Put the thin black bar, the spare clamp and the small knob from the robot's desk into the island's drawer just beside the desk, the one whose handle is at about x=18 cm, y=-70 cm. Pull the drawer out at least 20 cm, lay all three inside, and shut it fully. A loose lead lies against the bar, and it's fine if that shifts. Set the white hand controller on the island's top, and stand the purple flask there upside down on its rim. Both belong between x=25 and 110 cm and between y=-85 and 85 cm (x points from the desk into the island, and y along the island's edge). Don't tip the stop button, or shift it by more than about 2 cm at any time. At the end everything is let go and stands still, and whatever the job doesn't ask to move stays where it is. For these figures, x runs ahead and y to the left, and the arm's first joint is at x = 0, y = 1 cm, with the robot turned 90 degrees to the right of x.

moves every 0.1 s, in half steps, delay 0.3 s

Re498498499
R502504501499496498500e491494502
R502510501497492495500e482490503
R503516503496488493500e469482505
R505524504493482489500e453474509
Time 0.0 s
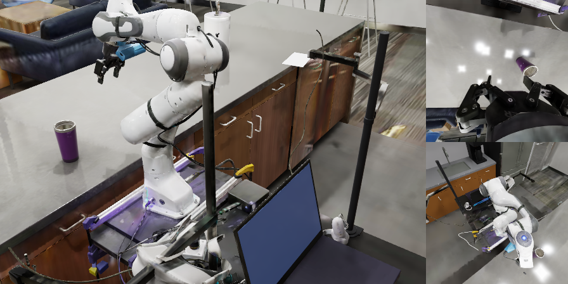C531 R392683669474596506450492414087e482618570

R505528504489476488500e438466513
R507532504485472487500e421460518
R506534508483466487500e410454527
R503538509479462487500e401452539
R499542510476458489500e393452551
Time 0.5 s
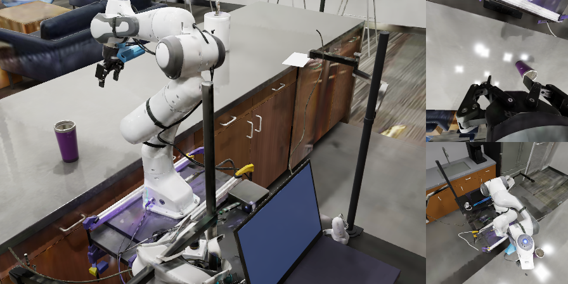C531 R393688668478598501459491409087e477615571

R495546509471456491500e389452563
R493550510468454497500e386456574
R489554509464452502500e386462587
R485558508462450507500e389468598
R480560504460448515500e394476610
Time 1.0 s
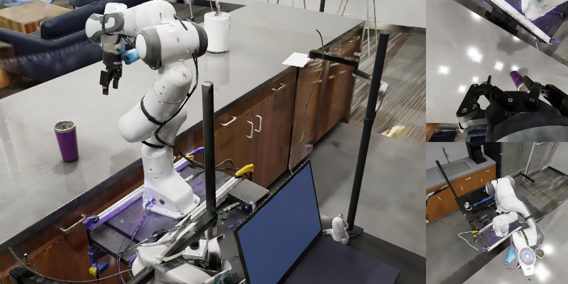C531 R393697668486598484481481404087e463608578

R476560503458448523500e402484619
R470558502457450531500e411494628
R466556502455452539500e422502635
R462552501457454548500e433512641
R460548502457456554500e444520644
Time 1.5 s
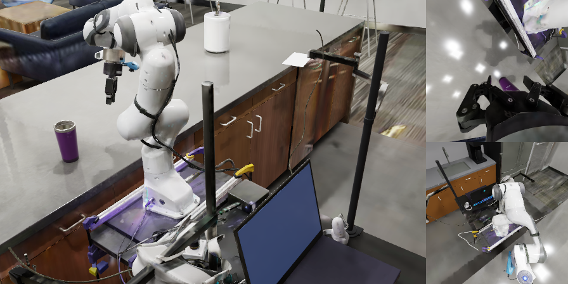C531 R392710666488590459512460409087e447604593

R455544503459460561500e456528646
R452538507461466566500e468536643
R452530508466472571500e479542640
R450522512469476574500e493548634
R450514514473482577500e504552626
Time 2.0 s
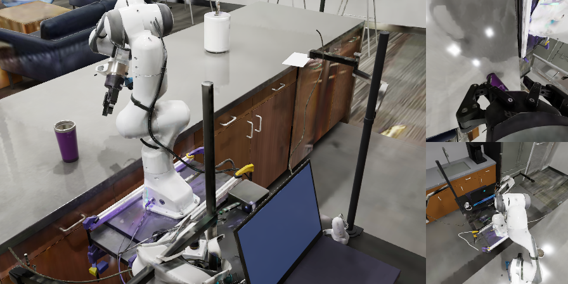C531 R386721663477571434548449429087e437607615

R451506519477486577500e512554619
R452500521479490575500e517556610
R455494524482494574500e523556599
R459488525486498569500e525554589
R463486526489500564500e527550577
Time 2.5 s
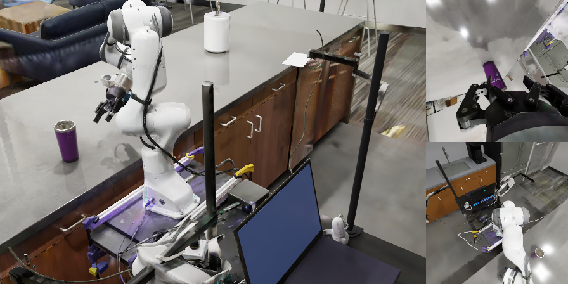C531 R379727663460547421574466443087e436614634

R469482528491502558500e527546564
R474480525493504550500e524540553
R479480523496504541500e519532541
R484480520497502530500e517522528
R489480516498502520500e511514518
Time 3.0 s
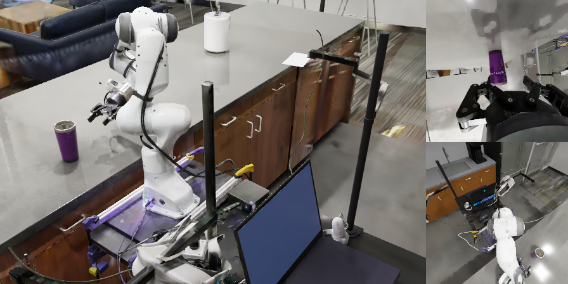C531 R373728665448525419582490444087e439621647

R492480514498500514500
R492480512499500510500
R495480511499500510500
R495482509499500510500
R497486510498502508500
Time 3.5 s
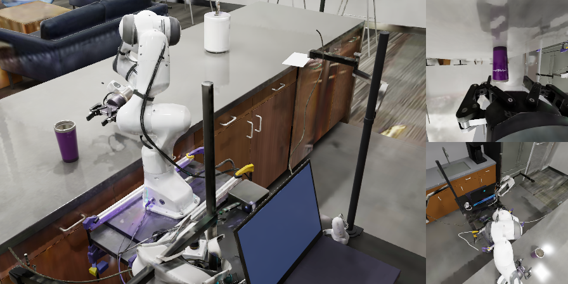C531 R372727666445520419582497443087e441624650

R500492506
R499498504
R500500500
hold
hold
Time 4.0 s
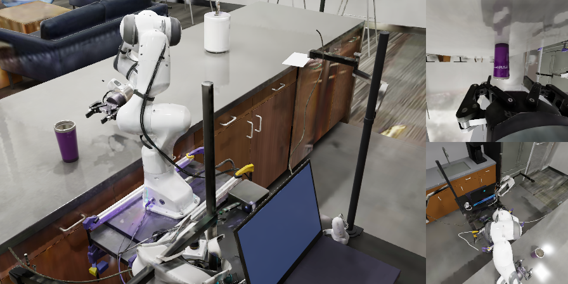C531 R371725668444517419582500443087e441624651

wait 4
R489506486
R480514471
R458526444
R443540420
R433552403
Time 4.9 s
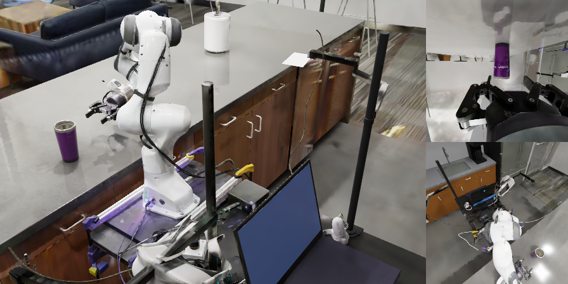C531 R370725667444516419582500443087e441625651

R433554396506500495500
R440546401506500495500e480488484
R448538409506500495500e487486481
R458528423506502495500
R466522431506504495500
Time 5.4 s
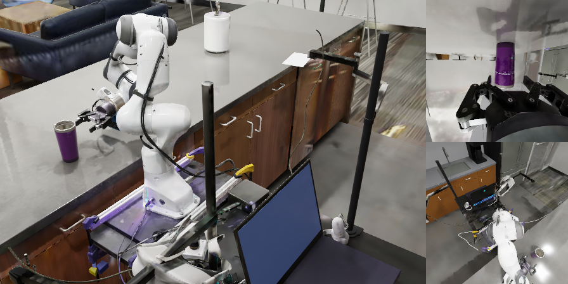C531 R358730653444514418583500444087e437625651

R475518443507504496500
R482516449507504496500
R487516459508502494500e500484479
R492514464508502494500e502484480
R499512475508502494500
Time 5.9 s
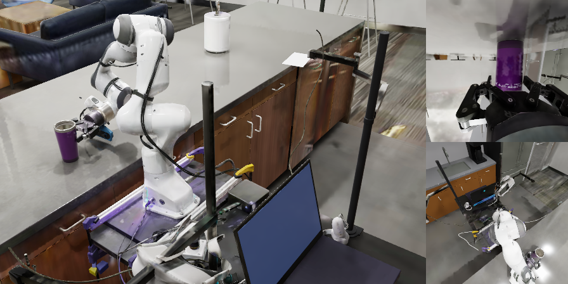C531 R350732641444513418583500444087e435624650

R505512485508502494500
R511512491508502494500
R511512493506504493500
R511512493506502493500
R511512491506502493500
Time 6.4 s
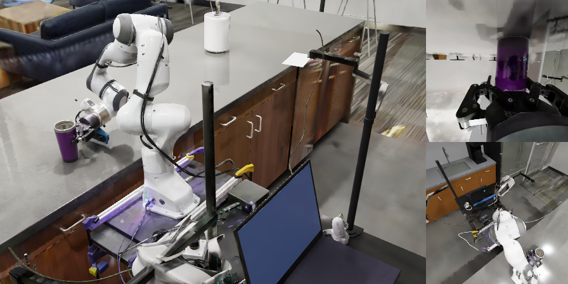C531 R347733638444513418583501444087e435624649

R509508492506502495500
R508504494506502495500
R505500497
hold
hold
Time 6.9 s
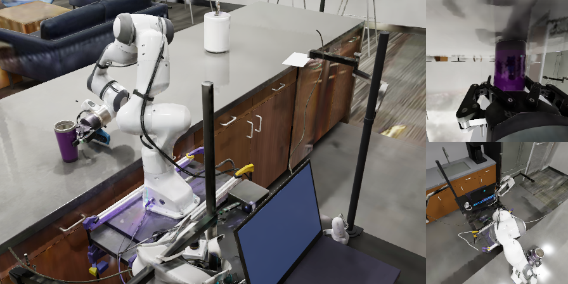C531 R348734637444516419582499443087e435623649

hold
hold
hold
hold
hold
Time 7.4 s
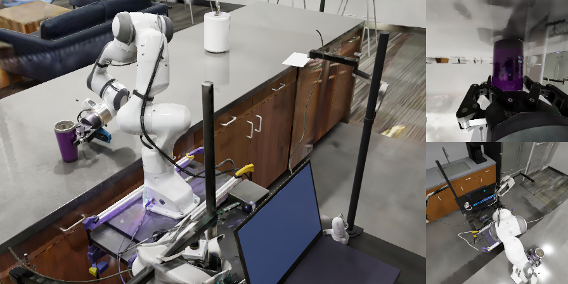C531 R349734637444518419582500443087e435621646

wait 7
R498500501499500502460
R497500503499500502460
R499500504500500500460
R499500504500498500460
R499500504500498500460
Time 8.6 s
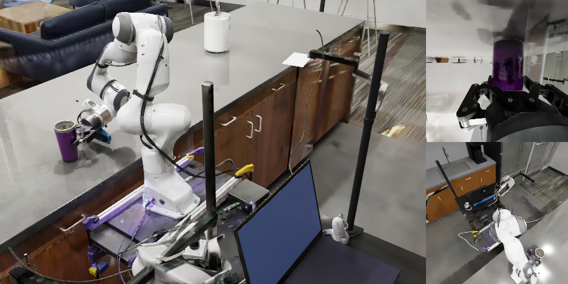C531 R349734636443517419582500443077e435622647

R499500502500498500460
hold
hold
hold
hold
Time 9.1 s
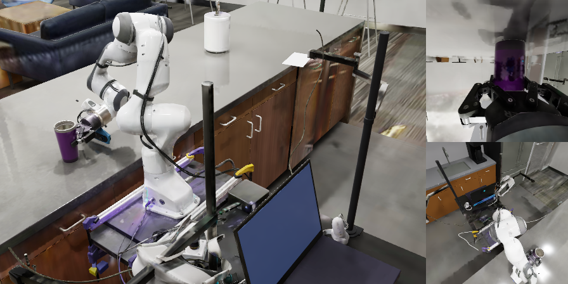C531 R348734637443517419582500442077e435622647

hold
hold
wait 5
R508480507499504498490
R514460517497506495490
R533424543487516488490
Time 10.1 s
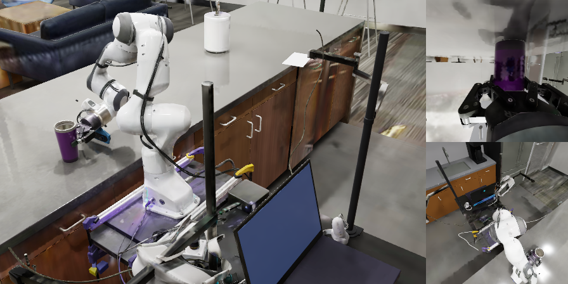C531 R348734637444517419582500443077e436622647

R551388567479524481490
R567380604461536471490
R574386629446544463490
R571406645434552457490
R567424652425556457490
R560436654420556459490
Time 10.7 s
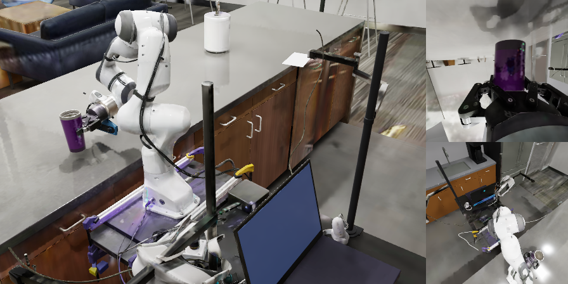C531 R357722649437513424574479436077e440619643

R558442653416556460490
R558444655415556462490
R560446656413554463490
R567448654411554469490
R574450650408552472490
